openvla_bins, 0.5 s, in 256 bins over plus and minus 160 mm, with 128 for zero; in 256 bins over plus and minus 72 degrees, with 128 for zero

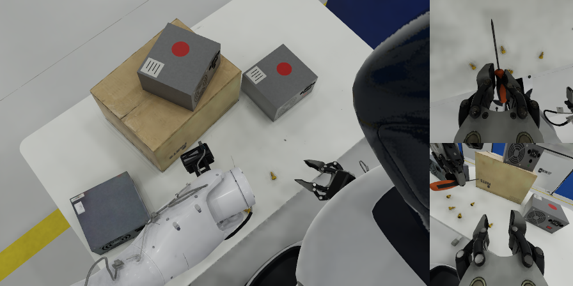R 214 69 1004, -87 -43 24, 46 -89 6, 41. L 19 122 1004, 3 8 100, 88 -47 1, 17. Camera 1082, 0 -36 -93

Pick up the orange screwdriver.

125 131 127 128 128 128 95 161 94 136 129 124 105 0
